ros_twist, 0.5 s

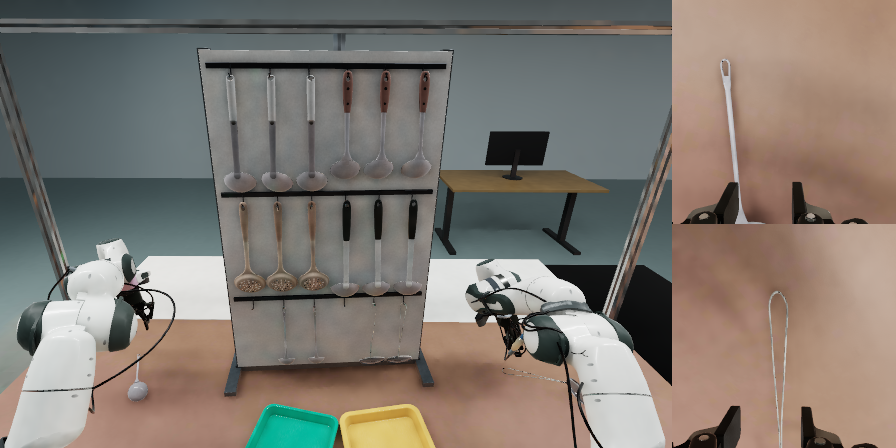R 690 -651 116, -25 -39 -89, 84 -54 0, 42. L 705 723 180, 0 -10 -99, 37 -92 10, 37. Camera -394 -2 1057, 92 1 -38, 2 -100 0

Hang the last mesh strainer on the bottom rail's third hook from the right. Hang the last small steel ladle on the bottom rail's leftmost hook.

right_twist: {linear: {x: 0.001, y: 0.000, z: 0.002}, angular: {x: 0.00, y: 0.00, z: 0.00}}
right_gripper: {position: 0.043}
left_twist: {linear: {x: 0.004, y: 0.019, z: -0.060}, angular: {x: 0.03, y: 0.05, z: 0.06}}
left_gripper: {position: 0.038}
